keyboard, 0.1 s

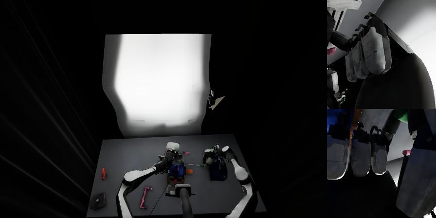R 296 1151 533, -72 51 -46, 2 -65 -76, 13, tips 31 94 73, 33 54 78, 25 75 10, 40 75 -2, 55 74 -17. L 91 1136 611, 72 70 -1, 9 -7 99, 7, tips 36 -90 66, 34 -55 68, 16 -73 11, 31 -72 -3, 44 -72 -18. Camera 1193, -1 71 71, 100 2 0

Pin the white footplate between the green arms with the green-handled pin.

R> x13 L> w1 x7
